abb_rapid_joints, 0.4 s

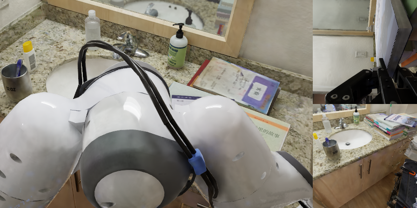R joints -81 31 -15 -117 71 72 114, 447 225 143, -36 93 -2, 3 -1 -100, 14. Camera 210 -266 813, 13 72 -68, 99 -10 8
MoveAbsJ [-81.0,31.4,-14.6,-116.8,70.8,72.0,114.5], vmax, fine, tool0;
g_MoveTo 13.5;

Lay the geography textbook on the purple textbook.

MoveAbsJ [-80.3,25.0,-15.1,-114.8,65.4,69.8,121.0], vmax, fine, tool0;
g_MoveTo 0.0;
